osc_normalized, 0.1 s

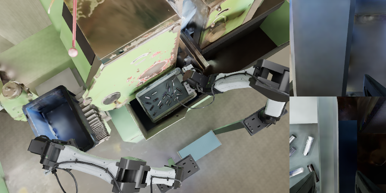R 358 -53 255, 54 8 -84, 3 -100 -8, 46. L 294 569 447, -1 20 -98, 100 1 -1, 56. Camera 126 230 1274, 27 -5 -96, -52 -85 -10

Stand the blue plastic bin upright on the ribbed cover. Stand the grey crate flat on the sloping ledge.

[-0.004, 0.001, 0.010, 0.000, 0.000, 0.000, 0.06, -0.002, -0.002, 0.012, 0.004, -0.003, -0.002, -0.13]
